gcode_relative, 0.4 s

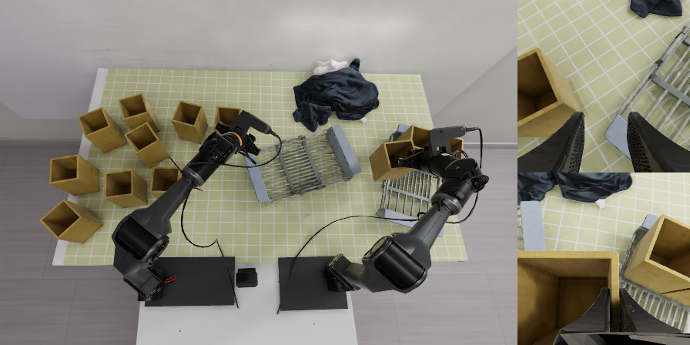R 321 -501 248, 60 -6 -80, 6 -99 11, 6. L 410 -7 214, 56 -29 -77, -58 -81 -11, 29. Camera 3 0 982, 35 -5 -94, -4 -100 4

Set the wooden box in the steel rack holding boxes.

T1 G91 G1 X-9.9 Y-48.4 Z-6.8 A2.6 B1.8 C-9.3 S0.0
T2 G91 G1 X25.4 Y9.4 Z-13.6 A-2.0 B1.8 C11.0 S30.0
